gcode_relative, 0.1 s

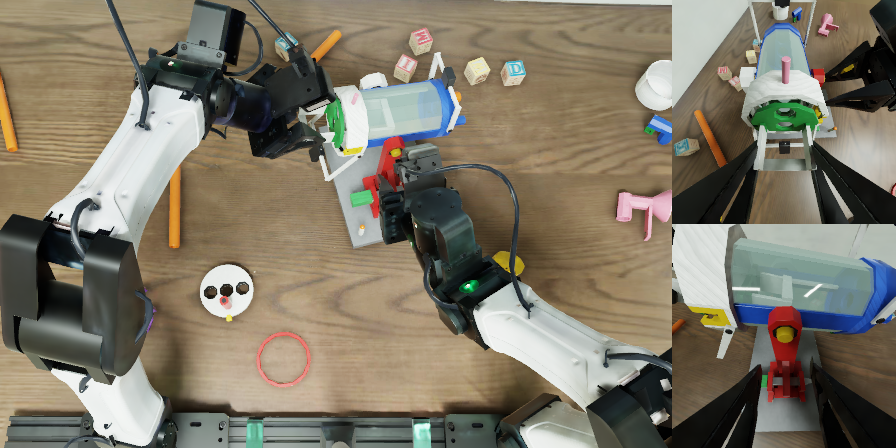R 355 -83 121, 84 23 -49, 26 -97 0, 49. L 411 42 173, 18 -72 -67, -97 -24 0, 50. Camera 40 33 856, 32 -3 -95, 0 -100 4

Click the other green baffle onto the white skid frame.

T1 G91 G1 X6.2 Y1.7 Z-3.5 A0.0 B0.0 C0.0 S47.9
T2 G91 G1 X0.0 Y0.0 Z0.0 A0.0 B0.0 C0.0 S8.0
